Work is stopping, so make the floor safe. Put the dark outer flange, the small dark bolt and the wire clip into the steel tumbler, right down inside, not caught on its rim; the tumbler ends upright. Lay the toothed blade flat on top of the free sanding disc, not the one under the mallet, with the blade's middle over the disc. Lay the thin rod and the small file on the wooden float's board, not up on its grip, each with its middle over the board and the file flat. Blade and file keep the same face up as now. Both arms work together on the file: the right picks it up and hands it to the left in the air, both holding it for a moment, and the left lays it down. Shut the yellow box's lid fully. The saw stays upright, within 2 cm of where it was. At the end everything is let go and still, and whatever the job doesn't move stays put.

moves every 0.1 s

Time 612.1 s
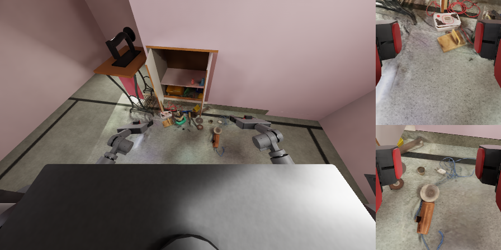C557 R615689392506567574600496496106e618631243 L402707393500568574600500500106e395633242 E500558

R498506499499501500500 L502504497499500499500 B500500501
R496514496498502501500 L499509493498500499500
R495515496498503501500e507498501 L500510492498500499500
R495516496498503501500e511498501 L500510493498500498500
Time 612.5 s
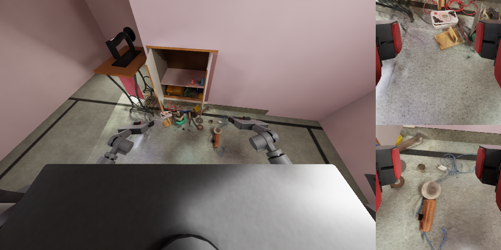C557 R613692391507568573600497493106e618631243 L403709392501569573600499500106e394633242 E500558

R497516496499502501500 L500510493498500498500
R496515496499502501500 L499510492498501499500
R495514496498503501500 L499510492498501499500
R495515496498503501500 L499511492498500498500
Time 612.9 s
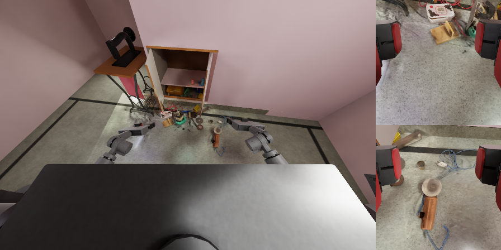C557 R612698391509569572599498490106e617631244 L405713389505571571600495498106e392633242 E500558

R495516495498503501500e497500502 L500510492498500498500
R495516495498503501500e497500502 L500510492498500498500
R495515496498502501500 L500510493498500499500
R496515496498502501500 L500510493498500499500
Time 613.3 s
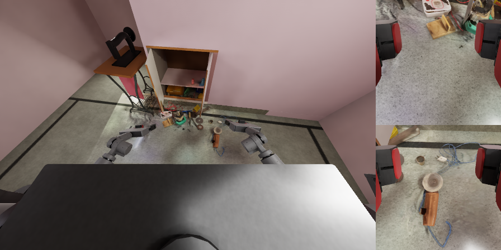C557 R609704389510571570599499487106e615631245 L407717386508572569600493497106e390632241 E500558

R495515496498503501500 L500510492498500498500
R495516496498503501500 L500511492498500498500
R495516496498502501500 L499511492497500499500
R495515496498502501500 L500510492497500499500
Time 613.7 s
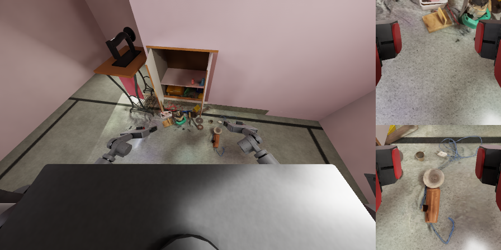C557 R608709389511572568599500484106e612631246 L409721383510574567599490496106e389632241 E500558

R495515496498503501500 L500510492498500498500
R495515496499503501500 L499510493498501498500
R495515496499503501500 L499509493
R494515495498503501500 L500511492498500499500
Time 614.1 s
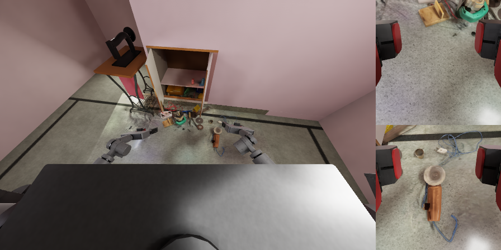C557 R605715388513573567598501480106e608631247 L411726380513576564599487495106e387632242 E500558

R494515495498502501500 L499510493498500498500
R495515496498502501500 L500511492498500498500
R495515496498503501500 L500510493498500499500
R495515496498503501500 L500510493498500499500
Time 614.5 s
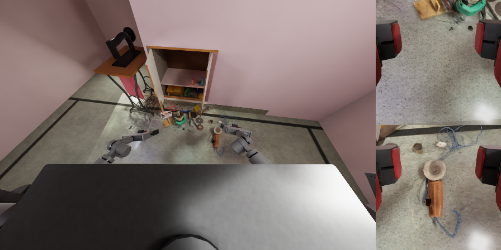C557 R603720387515575564597501476106e605631249 L413730378516577562599484494106e385631242 E500558

R497509496e504499504 L498506495
R497510496499502501500e506499504 L498505495498500499500
R496515495498502501500 L499508494498500498500
R495515496498502501500 L500509494498500498500
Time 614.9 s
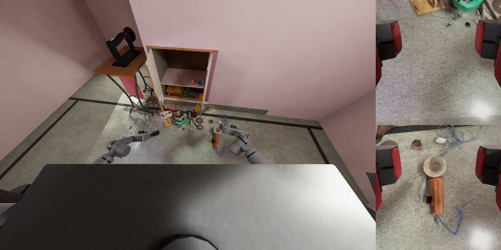C557 R602725386516576563596502473106e605631251 L414732376519578560598482493106e384631242 E500558

R494515495498503501500 L499510493498500499500
R494514496498503501500 L499511492498501499500
R494515496498502501500 L500510493498501499500
R494515495498502501500e500498507 L500510493498500498500
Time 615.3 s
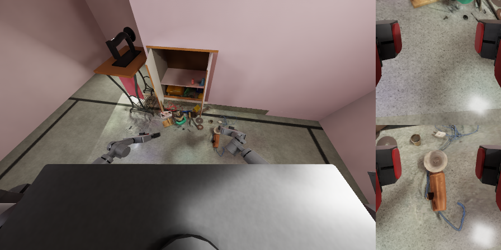C557 R599730386517578561595503470106e602630254 L416737373521579557598479492106e382630243 E500558

R495515495498503501500e500498508 L500509493498500498500
R497509497 L498506495
R496510496 L498506495498500499500
R495514495499502501500 L500508494
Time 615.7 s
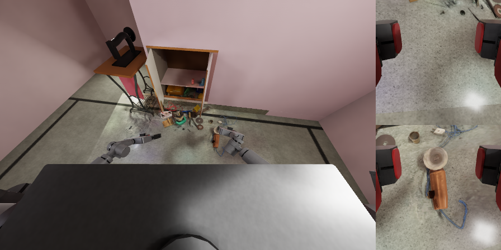C557 R599733386518578560595503468106e602629256 L417739371524580556597477492106e380630244 E500558

R494515496498503501500 L500510493498500499500
R494516495498503501500 L499510493498500499500
R493514496498502501500e498496510 L500510493498500498500
R494515495498502501500e499496510 L500510493498500498500
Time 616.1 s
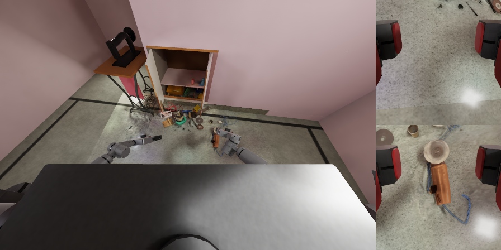C557 R596739384519580557593504465106e600628260 L419743369526580554596475492106e379630245 E500558

R495515495498503502500 L500510493498500498500
R495515495498503501500 L500510493498501499500
R495509496 L498506495
R495509496499501501500 L498505496498500499500
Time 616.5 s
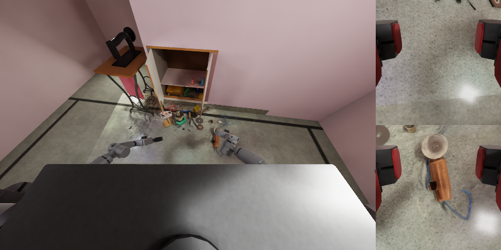C557 R595744384520581555592504461106e597626264 L421747366529581551596472491106e378629247 E500558

R494513496498502501500 L499509494
R493515495498503501500 L500510493498500498500
R494515495498503501500 L500510493
R493514496e492492513 L501509493498500499500
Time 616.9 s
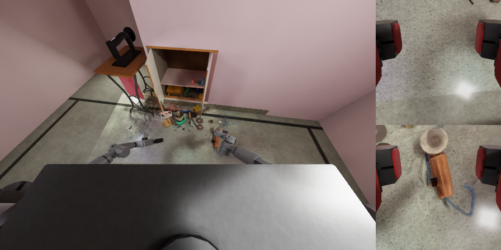C557 R593750383521582553591504458106e593624269 L422751363531582549595470490106e376628249 E500558

R493514496499502501500e490490514 L500509493497500498500
R494515495498503501500 L500510493498500498500
R493514496498503501500 L500510494498500499500
R491513497498502502500 L500510493498501499500
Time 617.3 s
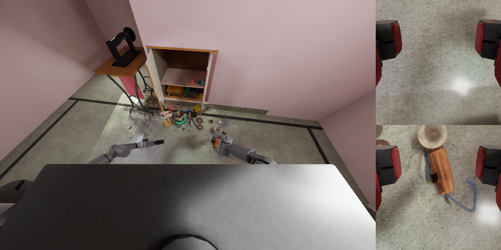C557 R591755382522583551589505454106e586619276 L424755361534582546594467490106e375628252 E500558

R490513497498501501500 L500509493498501498500
R490513496498502501500 L500509493498500498500
R491516495498502501500 L500512493497500498500
R493516494498502501500 L500512492497500499500
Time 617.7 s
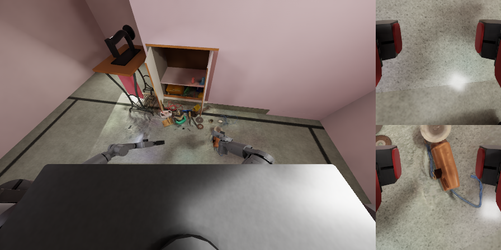C558 R583756380522585549587506451106e575615278 L421755358537583542593464489106e367627253 E500558

R493516495499503501500e500518500 L500512493498500499500
R493516494498503501500e500519499 L500511493498500498500
R494516495498502501500 L500512492498500498500
R493517493498502501500 L499512492498501499500
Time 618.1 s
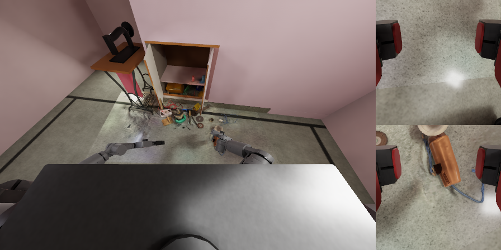C558 R584758377522586546586506449106e577617276 L425754352539582541592461490106e367629248 E500558

R493516494498503501500 L500511492498501499500
R492517494498503501500 L500511493497500499500
R493517493498502501500 L500512492497500498500
R494517493498502501500 L500512492
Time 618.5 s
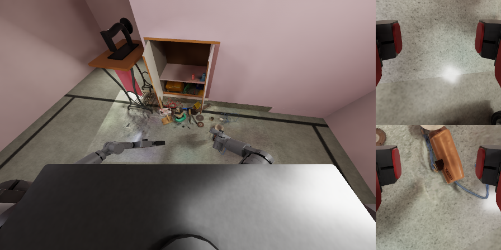C558 R575751381523587545584506446106e571614280 L421747353542582538590459489106e358624252 E500558

R493517494498503501500 L500511493498500499500
R493517494498503501500 L500512493497501499500
R493517493498502501500 L500512493498501498500
R493517494498502501500 L500511493498500498500
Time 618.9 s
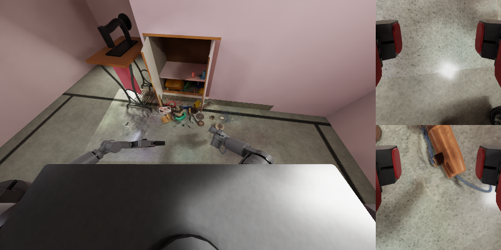C558 R575749376523588542582506443106e574614276 L425743346545582535589456489106e358623247 E500558

R494517494498502501500 L501511493498500498500
R494517493498502501500 L501512493498500499500
R493516494498503501500 L500512493497500499500
R493517494497503501500e496511504 L500512492497501499500
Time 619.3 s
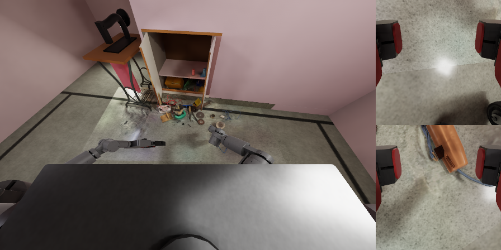C558 R576749377523589539580506440106e576616278 L430741345547582532588453490106e359624249 E500558

R493517493497502501500e495511506 L500512492498501499500
R493516494498502501500 L500512493498500498500
R493516494498503500500 L501510494498500498500
R493518494498503500500 L501511493498500499500
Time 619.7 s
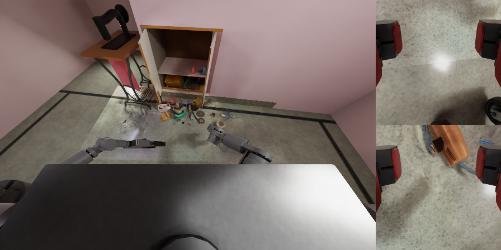C557 R572742377523590537577506437106e572608282 L429732345550581529586451489106e354617252 E500558

R493517494498503501500 L501511493498500499500
R493517494498503501500 L500512493497501498500
R493516494498502501500 L500512493497501498500
R493516494498502501500 L501512493
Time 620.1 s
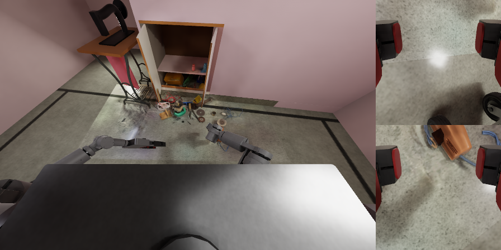C559 R570746371524591534575505434106e572613278 L431735337553581525585448489106e353622247 E500558

R493516494497503501500e501527503 L501510493498500499500e492524496
R493517495497503501500e498519504 L500512492498500499500e494519499
R493517495498502500500e495515505 L501512493498500499500e493518500
R495511495 L498508496
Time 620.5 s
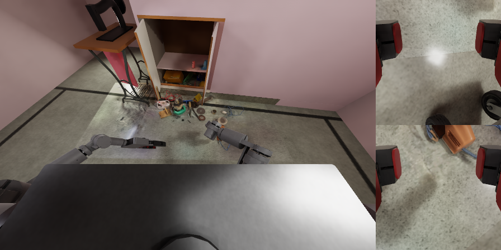C557 R567739376523592532574505433106e572608285 L433727338554580524584446491106e352618248 E500558

R495511495498502501500 L498508495498500499500
R494513495498502501500 L500509494498501498500
R493516495498502501500 L501512494498501499500
R493516494498503501500 L501511493498500499500
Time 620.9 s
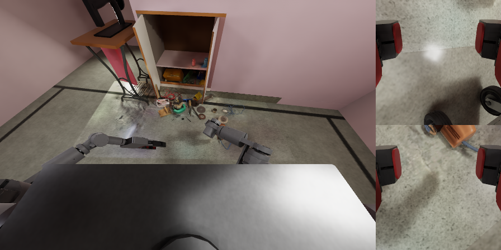C557 R571733375523593530571505430106e576602286 L440719337557579521582444491106e354612251 E500558

R494517494498503501500 L500512493498500499500
R493517494498502501500 L500512494498500499500
R493516494498502501500e496514505 L501512493497501498500
R493515494497503501500 L502510493497501498500e495522501
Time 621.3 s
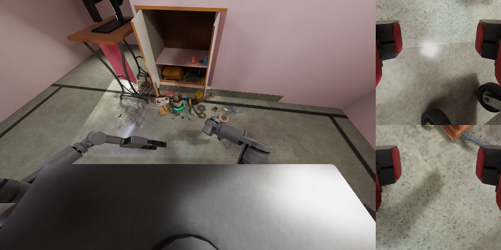C558 R565736370523593527568504427106e571605284 L438720332560578517580441491106e348616249 E500558

R492516495497503501500e499523506 L502511494e495526499
R492516495498502500500e500524505 L501512493498500499500e493524499
R493517494498502500500e500525505 L501512493498500498500
R493517494498503501500e500517502 L502511493498501498500
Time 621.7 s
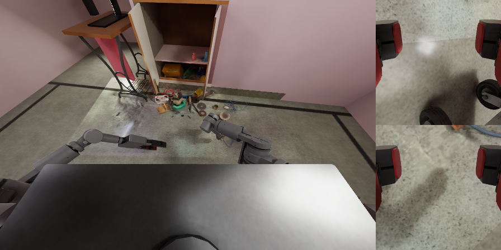C558 R563730371523594525566504425106e570599288 L440713329562577515578439492106e349613249 E500558

R494516495498503501500e499517502 L500512493497501499500
R493516494498502501500 L501512493
R492516494498502501500 L501512494498500499500
R492515494497502501500e499519505 L501510494498500498500
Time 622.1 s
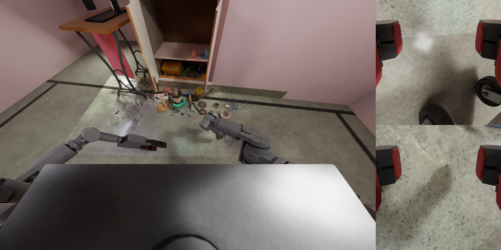C557 R561728372523595523563503423106e567597291 L440709330563576512577437492106e345612253 E500558

R494511496497502501500 L500507495
R494510496e500515504 L499507496498500500500
R494511496498501500500 L499509496
R495511496499502501500 L500509495499500499500
